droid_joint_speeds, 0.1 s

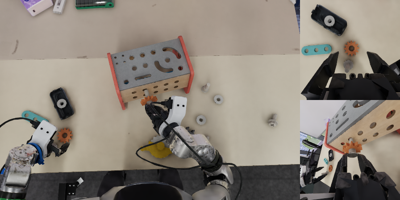R joints -24 -26 15 -43 109 34 -76, 274 -20 131, 71 46 -53, 6 -79 -61, 25. L joints 27 71 28 -27 -43 53 -37, 193 281 51, 43 -25 -87, -51 -86 0, 71. Camera 103 -6 847, 26 -1 -97, -2 -100 1

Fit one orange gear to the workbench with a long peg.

[-0.02, 0.00, 0.00, 0.06, -0.03, 0.01, 0.05, 1.00, 0.00, 0.00, 0.00, 0.00, 0.00, 0.00, 0.00, 0.11]
